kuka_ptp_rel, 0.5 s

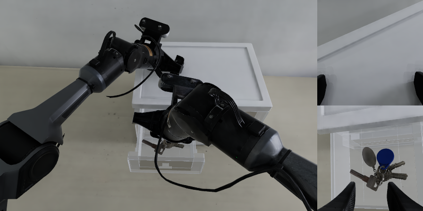R joints 48 92 -83 -11 60 55, 298 -26 250, 41 20 -89, -4 -97 -23, 34. L joints -30 126 -120 1 37 0, 543 -10 243, 68 -37 -63, -48 -88 0, 99. Camera 5 -23 716, 61 3 -79, 6 -100 0

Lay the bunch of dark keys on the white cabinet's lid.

R: PTP_REL {A1 -0.41, A2 1.09, A3 -1.47, A4 0.48, A5 1.17, A6 -0.27}
R: GRIP(34.4)
L: PTP_REL {A1 -0.06, A2 0.09, A3 -0.23, A4 0.28, A5 0.25, A6 -0.12}
